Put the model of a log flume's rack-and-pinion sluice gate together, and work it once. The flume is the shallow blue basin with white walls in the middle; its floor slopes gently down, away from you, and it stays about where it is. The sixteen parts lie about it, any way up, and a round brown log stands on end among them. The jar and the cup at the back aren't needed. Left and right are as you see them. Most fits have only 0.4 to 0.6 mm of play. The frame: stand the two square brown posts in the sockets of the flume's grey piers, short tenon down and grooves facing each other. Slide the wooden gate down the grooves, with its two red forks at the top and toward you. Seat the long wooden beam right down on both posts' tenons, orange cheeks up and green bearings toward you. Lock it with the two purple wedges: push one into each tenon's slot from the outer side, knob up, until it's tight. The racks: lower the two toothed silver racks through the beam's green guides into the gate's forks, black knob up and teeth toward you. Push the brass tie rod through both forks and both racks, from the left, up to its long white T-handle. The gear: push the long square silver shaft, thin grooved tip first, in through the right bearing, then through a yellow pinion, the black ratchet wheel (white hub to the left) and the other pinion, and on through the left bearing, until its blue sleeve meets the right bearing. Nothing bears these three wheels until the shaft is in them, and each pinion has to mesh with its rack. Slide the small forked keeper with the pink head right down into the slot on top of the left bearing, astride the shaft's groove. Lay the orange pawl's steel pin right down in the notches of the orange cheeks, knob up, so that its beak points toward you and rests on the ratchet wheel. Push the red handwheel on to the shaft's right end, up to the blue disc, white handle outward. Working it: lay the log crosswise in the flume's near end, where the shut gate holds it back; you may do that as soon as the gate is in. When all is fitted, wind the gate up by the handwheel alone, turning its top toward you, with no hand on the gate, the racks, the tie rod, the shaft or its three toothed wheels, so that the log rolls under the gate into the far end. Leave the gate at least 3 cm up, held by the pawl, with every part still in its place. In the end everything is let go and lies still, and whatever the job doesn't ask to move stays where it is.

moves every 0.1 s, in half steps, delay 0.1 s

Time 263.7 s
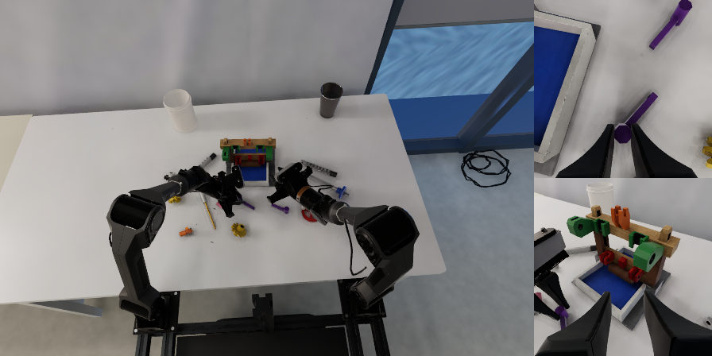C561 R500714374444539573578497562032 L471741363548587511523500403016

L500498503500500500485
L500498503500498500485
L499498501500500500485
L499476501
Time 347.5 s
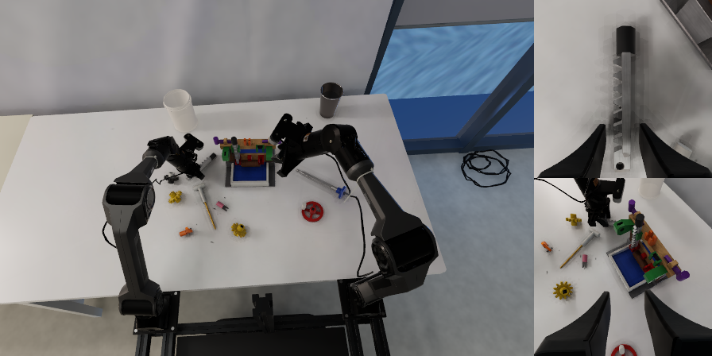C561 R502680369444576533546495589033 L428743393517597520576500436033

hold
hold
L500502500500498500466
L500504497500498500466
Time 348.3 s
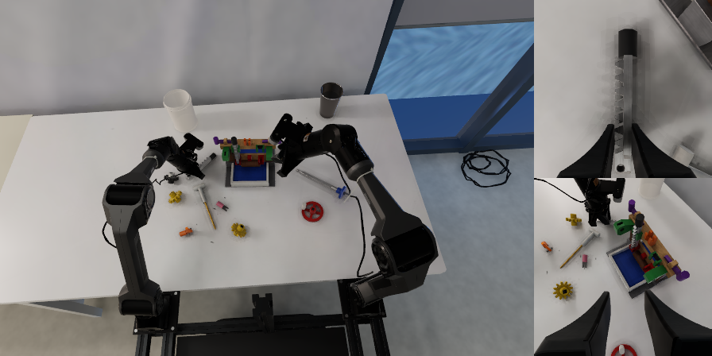C561 R502680369444576533546495589033 L428743394517596521577501436016

L500478497
L499454496
L499440496
L497424500
L497434508
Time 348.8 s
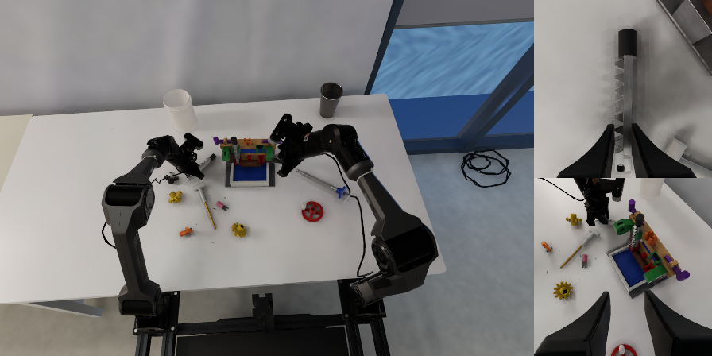C561 R502680369444576533546495589033 L428741392517597518577499436016

L497450511506498500490
L498466510
L497472508
L497472508
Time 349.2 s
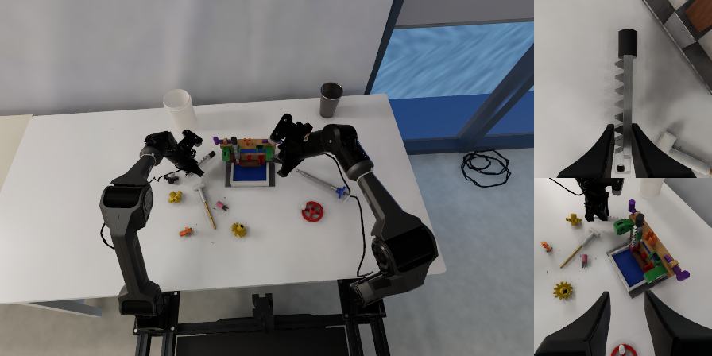C561 R502680369444576533546495589033 L428737392517597518577499436016

L497472508
L498476507
L500484506
L500492503
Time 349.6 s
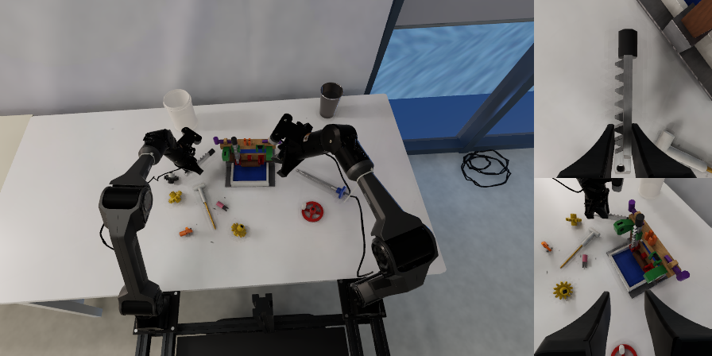C561 R502680369444576533546495589033 L428734393516597520577500436016

L499498501
hold
hold
R491512505 L500470503504504502490
R481524512 L502438506505506503490
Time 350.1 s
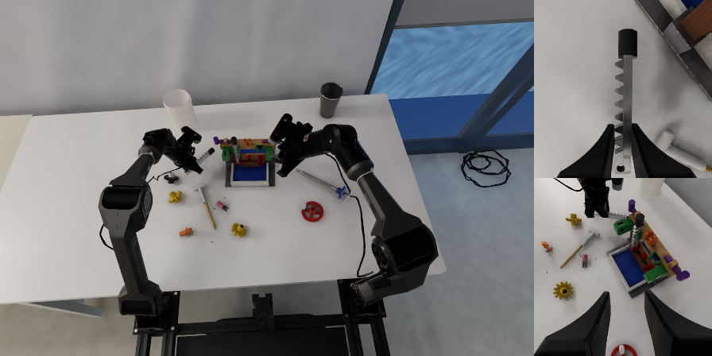C561 R502680369444576534546495589033 L428733393516597520577501436016

R478528514 L506420524528518513490
R479532513 L509418540544530522490
R487526509 L514426552558538529490
R493518507 L519436555560544532490
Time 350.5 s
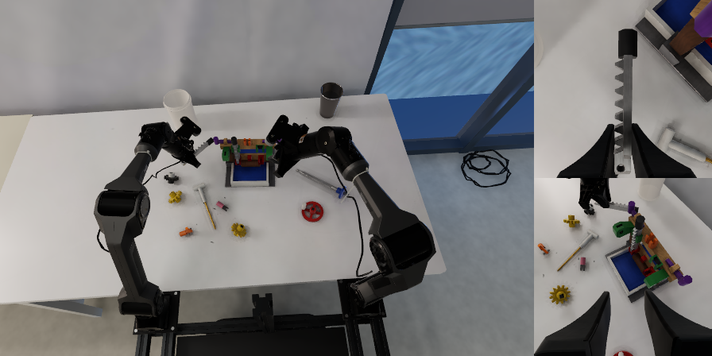C561 R499683370444575534546494588033 L429719398511592537568520429016

R496512504 L524440551562544533490
R496512504 L527438548562544533490
R496512504 L534434542563544535490
R496512504 L539432535563544535490
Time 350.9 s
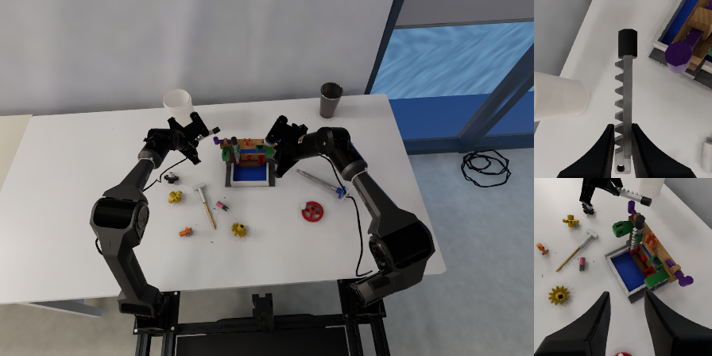C561 R499683371444575534546494588033 L433709405509577563543554427016

R497508503 L549432526565544534490
R499504501 L556434517565544534490
L568438504565546531490
L577440493565548528490
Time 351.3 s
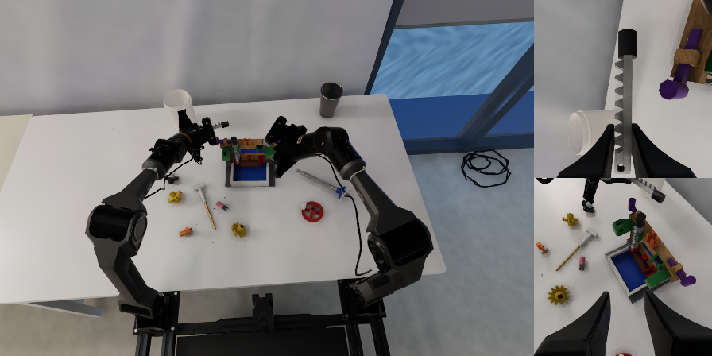C561 R499684371444576534546495588033 L440700408514558580517578440016

L589444474565550525490
L599446458564554521490
L609450436561556515490
L612452419560558511490
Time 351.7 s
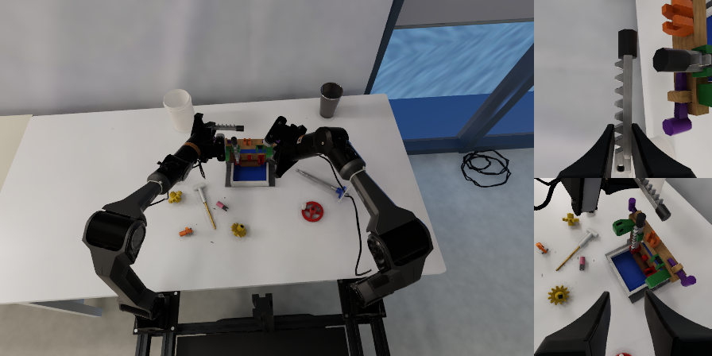C561 R499685371444576534546495588033 L454693404532533589491595468016

L612456398558560505490
L610458383555560499490
L584464399543548497490
L560472417531536496490
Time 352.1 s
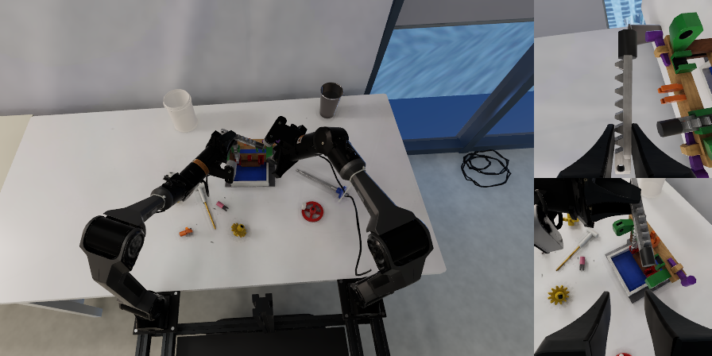C561 R499685371444576533546495589033 L473686387562507578483598505016

L530482452519520497490
L513490475510510496490
L505496490504504496490
L502498493
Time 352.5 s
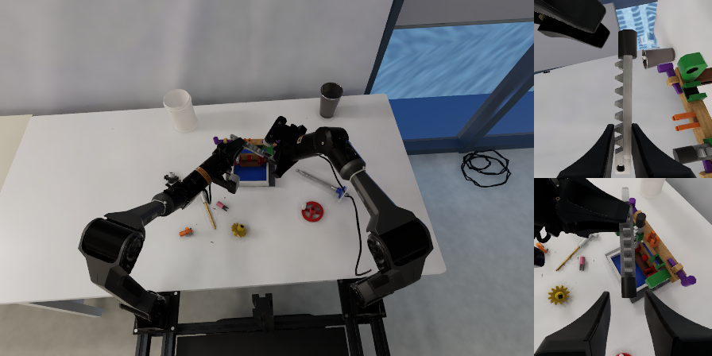C561 R499685371444576533546495589033 L477684382568501574484598513016

L500498494
L500500494
L500500497
L500500497
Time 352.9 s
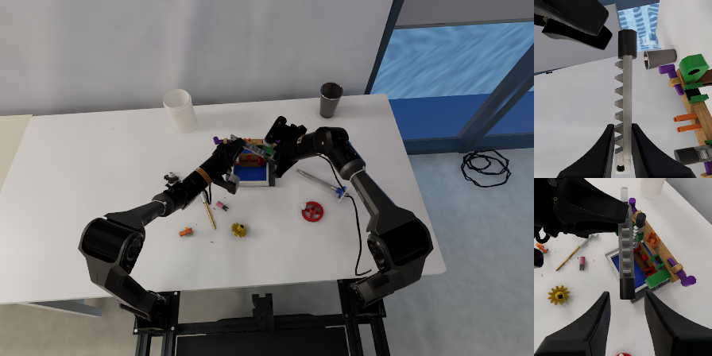C561 R499685371444576533546495589033 L477684381568500573485598514016

hold
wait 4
R493508504
R485516508500502500500
R487514506
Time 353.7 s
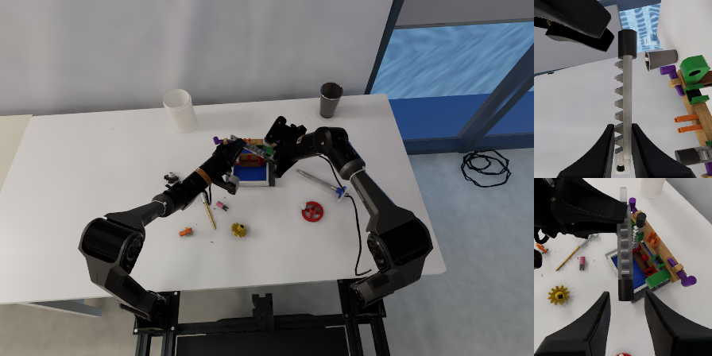C561 R498685371444576533546495589033 L477684381569499573486598514016

R485516508
R488518508
R490520506
R493520507
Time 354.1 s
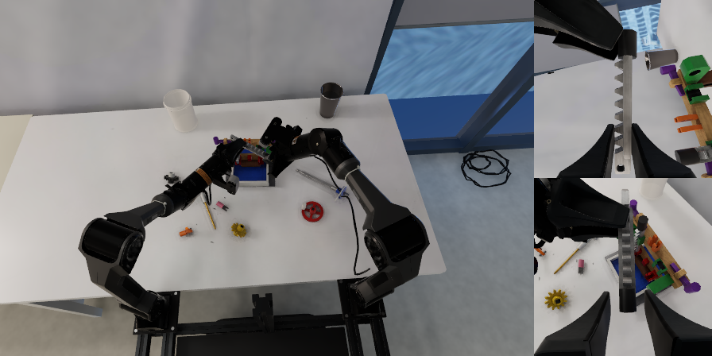C561 R495687372444575534546494589033 L477684381568499573486598514016

R496516504
R494516505
R493518504
R493518504
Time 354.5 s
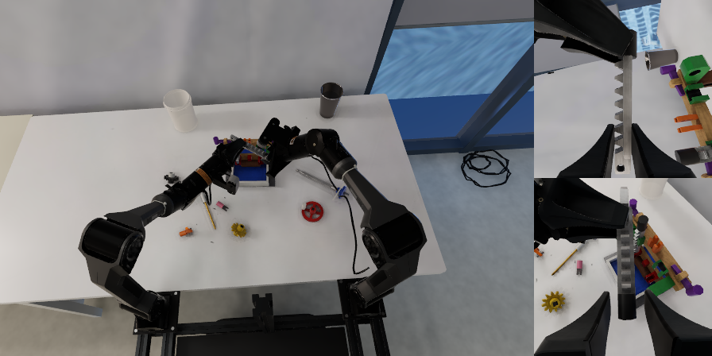C561 R494689373444576534546494589033 L477684381568499573486598514016

R496514501
R497510500
R499508499
R501508499
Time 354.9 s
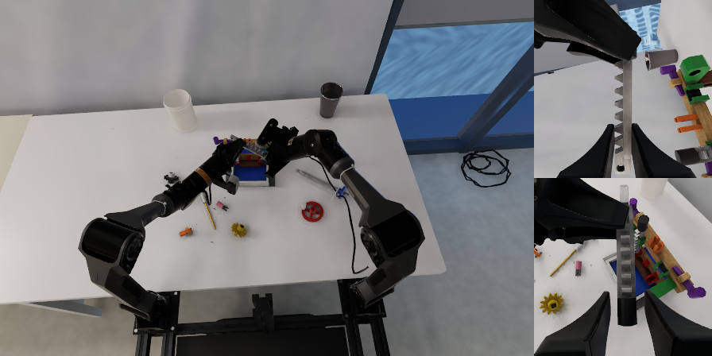C561 R493690374444576534546494589033 L477684381568499573486598514016

R501508499
R501506499
R500506500499502501467
R500502500500502500467
R500502500500502500481
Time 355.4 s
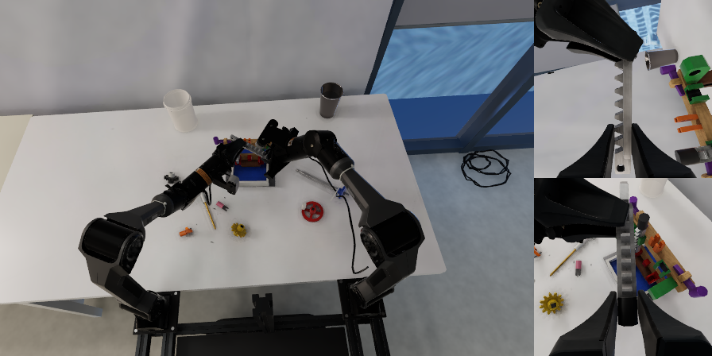C561 R494691374444576534546494588019 L477684381568499573486598514016

R500500500500502500483
R500500500500502500483
R500500500500502500483
hold
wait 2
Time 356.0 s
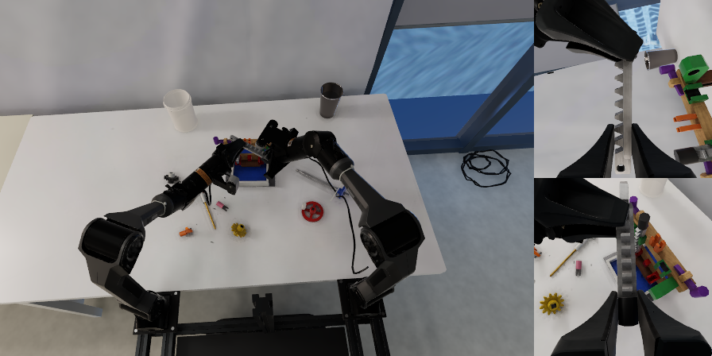C561 R493691374444576534547495588018 L477684381568500573486598514016

hold
L501498501500500500514
L501498501500500500510
L503498500500500500507
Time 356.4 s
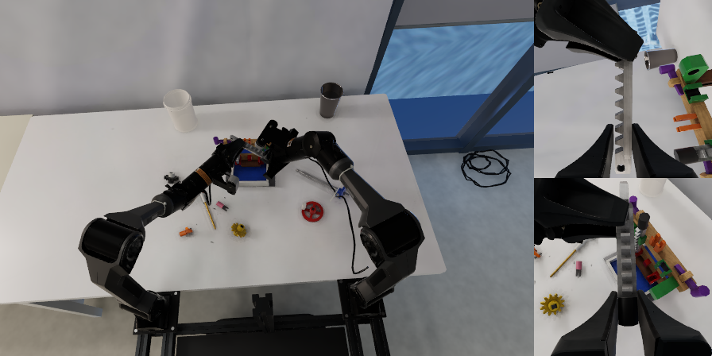C561 R493691373445576534548496588018 L477684381568500573486598514022

R501496501 L501500499
R501494501 L500500500
R501494501
R501494501 L484500488
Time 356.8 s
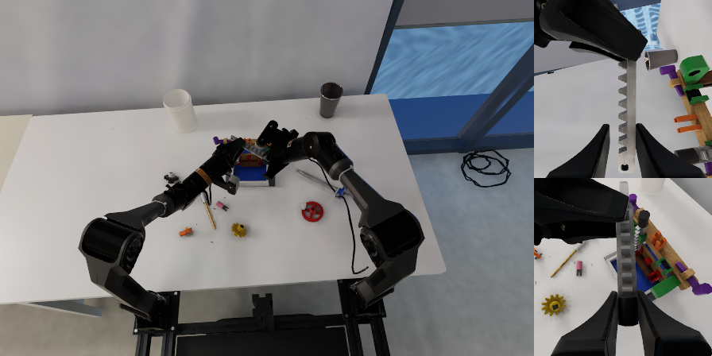C561 R493692373445576534548496587018 L477684381568499573486598514025

R501496501 L470502476
R500496500 L460500461
R500496500 L456498453
L455500452486502491500
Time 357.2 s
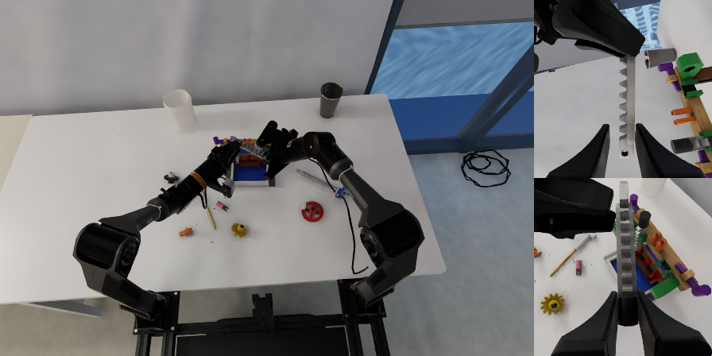C561 R493691373445576534547495588018 L473683377568499573486598514025

L455506452471504480500
L465526467455504468500
L476542479446502460500
L484550491439500455500
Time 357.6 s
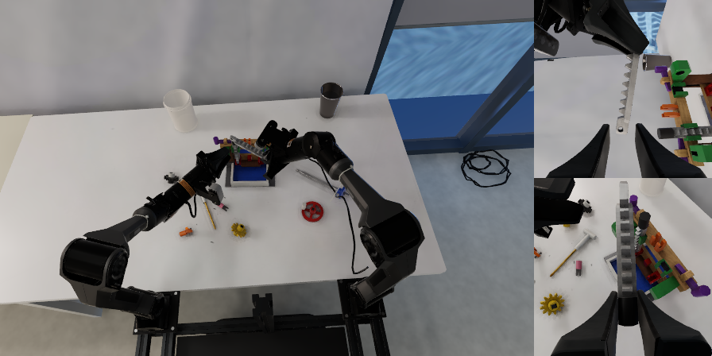C561 R493691373445576534547495588018 L467684372568502573499600499025

L488554495438500454500
L490558498435500454500
L492564500433498452500
R500476500503496497490 L490566498433496452504
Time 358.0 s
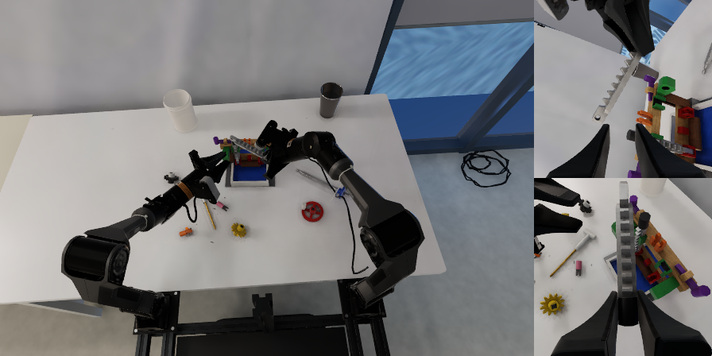C561 R493691373445576534547495588018 L465690371569508572528589464025

R499450501505492493490 L490566498433496452500
R504460507517480477490 L492566497435494454500
R509484513528472462490 L492564497435494454500
R512512519533464450490 L492564494433492455500
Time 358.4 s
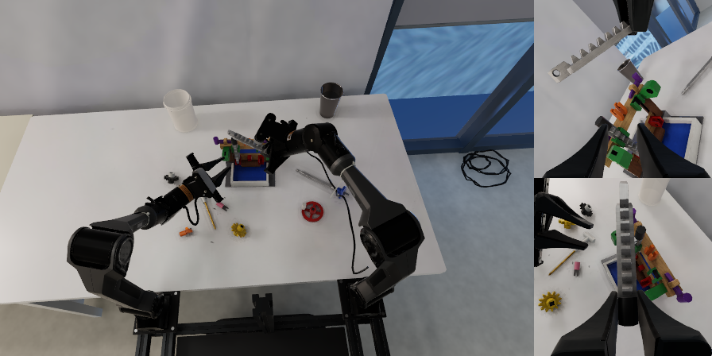C561 R494683375447576536541486590018 L464697372569513572549565442029

R511526522534460445490 L491562492433492455500
R510528526535458443490 L492562491435492454500
R510524529535458443490 L489562491436490455500
R508520530536458441490 L491552490448492466500
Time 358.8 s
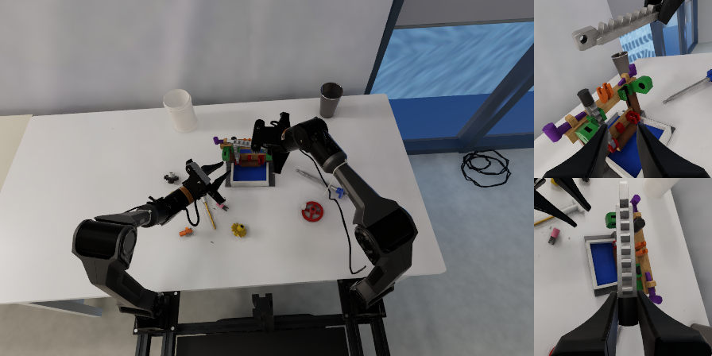C561 R495684378460581542512459590018 L463704372569519570565527429029

R508516530536458441490 L494540490462494475500
R507512532536458441490 L496530490477498489500
R504508534535458443490 L496522490488500495500
R502502536535458443490 L496520490493500501500
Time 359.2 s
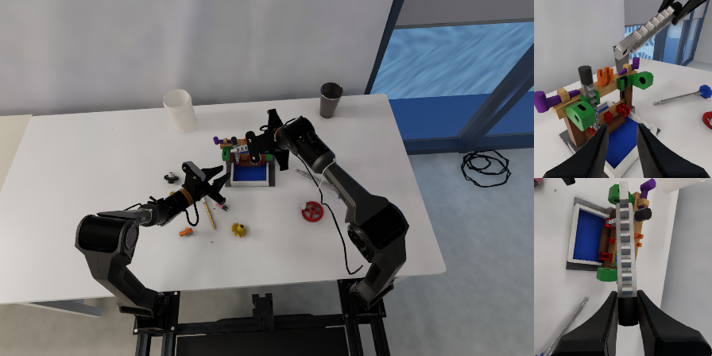C561 R497685383474582551476443578018 L462708372569522569570504429029

R499500535533458441490 L498518491
R494494535535460440490 L498518491
R491492535535460440490 L498518491
R490488533533462438490 L499516493
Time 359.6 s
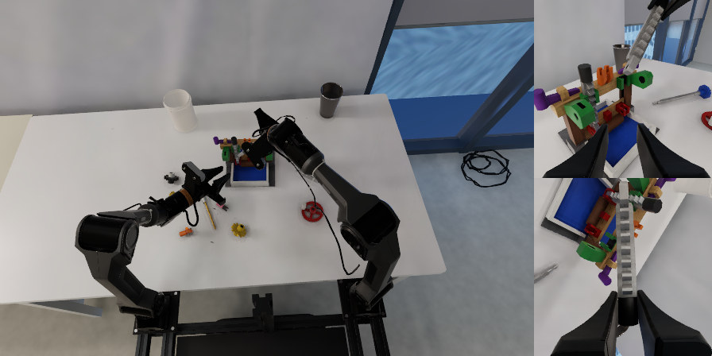C561 R496683388485577562441443557018 L462709371569523569570503429029

R487484533533462438490 L499512496
R484480533535462437490 L499506499
R481478530534462435490
R476478530534464435490
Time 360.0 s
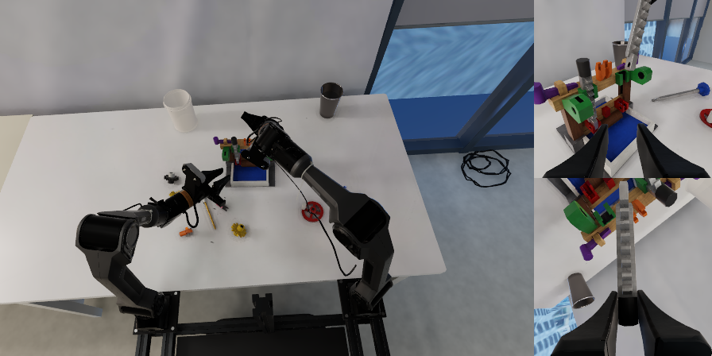C561 R495679393495568573414459531018 L462710371569524568570502429029

R470474529535464434490
R466488525533468438490
R463502522532470442490
R472526514522478462490
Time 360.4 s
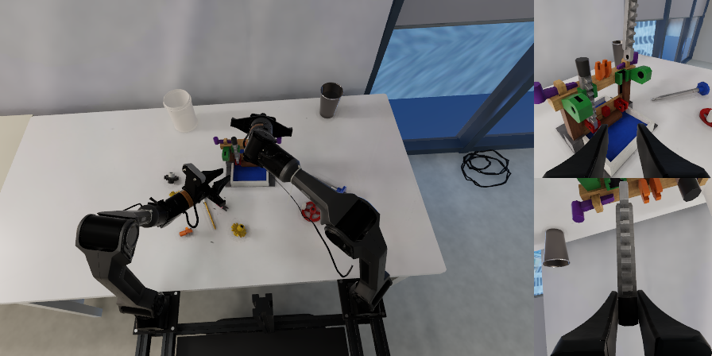C561 R490674397500552585401490506018 L462710371569524568570502429029

R483548507510486478490
R490544504503494489490
R493530504
R493518504
